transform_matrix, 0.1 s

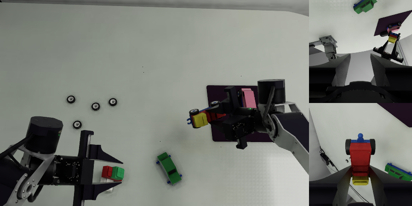R 364 -127 163, 35 65 -67, -69 -31 -66, 31. L 177 102 244, 15 -78 -60, 97 0 24, 39. Camera 23 16 885, 46 2 -89, 5 -100 1
right matrix: 0.636 -0.688 0.349 0.364 -0.692 -0.308 0.653 -0.127 -0.341 -0.657 -0.672 0.163; gripper: 0.031
left matrix: 0.190 0.970 0.150 0.177 0.620 0.000 -0.785 0.102 -0.761 0.242 -0.602 0.244; gripper: 0.039

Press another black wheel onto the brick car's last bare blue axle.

right matrix: 0.517 -0.799 0.309 0.381 -0.766 -0.270 0.583 -0.151 -0.383 -0.538 -0.751 0.152; gripper: 0.017
left matrix: 0.191 0.970 0.150 0.177 0.619 -0.001 -0.786 0.102 -0.762 0.243 -0.601 0.244
